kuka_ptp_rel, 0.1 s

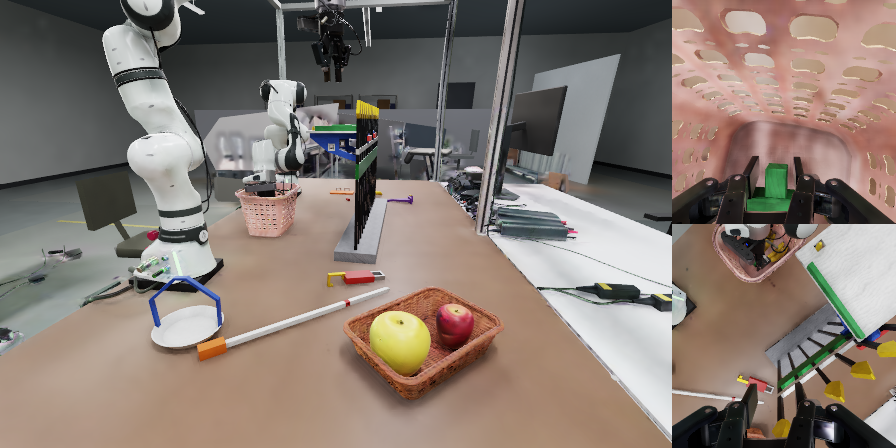R joints 6 -13 21 -92 7 82 -113, 395 -264 574, 3 4 -100, 63 78 5, 40. L joints -75 37 -6 -116 33 168 -26, 104 -133 37, 12 -28 -95, -99 -15 -7, 38. Camera 556 -1301 454, -14 94 -32, 99 14 0

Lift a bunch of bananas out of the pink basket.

R: GRIP(40.0)
L: PTP_REL {A1 -0.07, A2 0.02, A3 0.15, A4 -0.02, A5 0.29, A6 0.16, A7 -0.15}
L: GRIP(38.4)
